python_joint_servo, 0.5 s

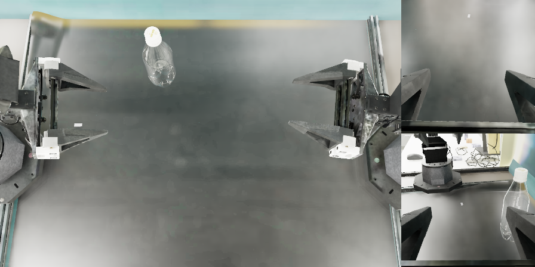R joints -8 -40 70 -1 -30 1, 49 -153 275, 14 99 -1, 99 -14 1, 67. L joints 6 -49 60 -3 10 4, 32 168 270, 10 -93 -35, -99 -10 -2, 68. Camera -160 -2 823, 27 1 -96, 2 -100 -1
right.servo_j([-0.144, -0.693, 1.221, -0.011, -0.517, 0.013])
right.gripper.move(0.067)
left.servo_j([0.110, -0.861, 1.044, -0.046, 0.166, 0.066])
left.gripper.move(0.068)

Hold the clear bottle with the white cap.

right.servo_j([-0.226, -0.336, 1.162, -0.009, -0.818, 0.013])
left.servo_j([0.253, -0.686, 0.794, -0.058, 0.477, 0.144])
